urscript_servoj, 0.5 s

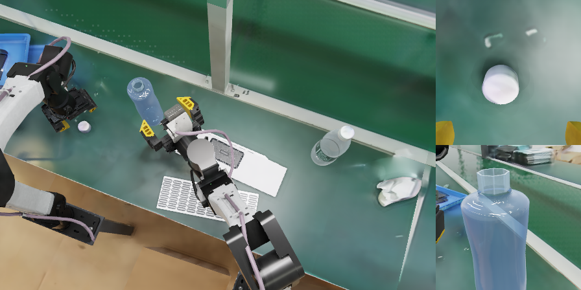R joints 49 109 52 53 -8 -1, 325 114 182, 53 84 -7, 85 -53 -1, 93. L joints 13 92 62 -61 1 -45, 264 360 78, 0 -1 -100, 85 -53 0, 66. Camera 74 -122 1031, 25 9 -96, 35 -94 0
servoj([0.8570, 1.8976, 0.9004, 0.9187, -0.1468, -0.0116]) # right
rq_move(2) # right
servoj([0.2192, 1.6016, 1.0828, -1.0561, 0.0111, -0.7803]) # left
rq_move(76) # left

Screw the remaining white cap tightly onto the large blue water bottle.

servoj([0.9006, 2.1078, 0.9583, 1.1151, -0.1082, -0.0072]) # right
rq_move(0) # right
servoj([0.2329, 1.6279, 0.9532, -0.9045, 0.0148, -0.7664]) # left
rq_move(91) # left
